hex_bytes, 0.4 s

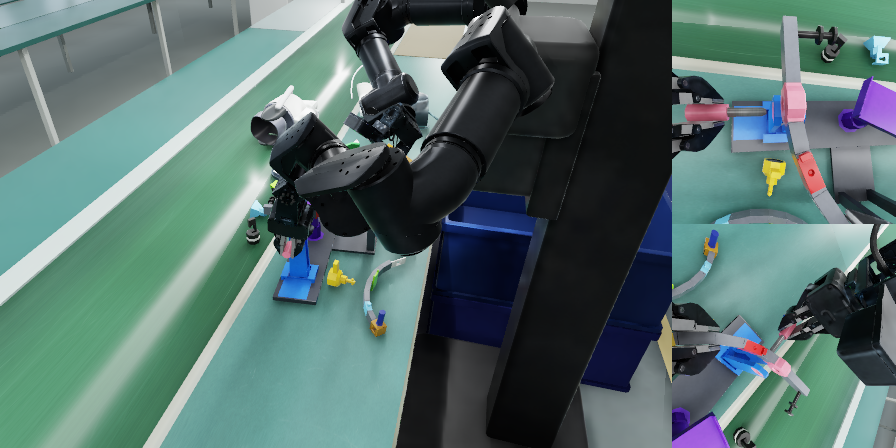R 23 590 924, -58 71 -40, -56 0 83, 13. L -99 633 818, -13 95 28, 97 18 -16, 17. Camera 788, 0 57 82, 100 0 0

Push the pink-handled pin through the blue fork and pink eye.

7B27FD83B80080C829FFF800800800800800800FCC
